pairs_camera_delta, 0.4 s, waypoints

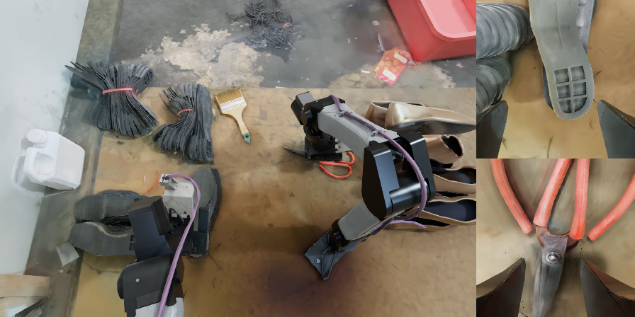R 246 -16 848, 44 33 83, -10 94 -32, 47. L -128 174 638, 5 -16 99, 100 8 -3, 77. Camera 821, 0 -33 -95

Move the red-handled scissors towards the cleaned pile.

R: position x=+2 y=+4 z=+9 rotation rx=-0.9 ry=+0.2 rz=-0.7 grip=+1 | L: position x=-1 y=+0 z=+0 rotation rx=-0.3 ry=-0.3 rz=+0.3 grip=+1
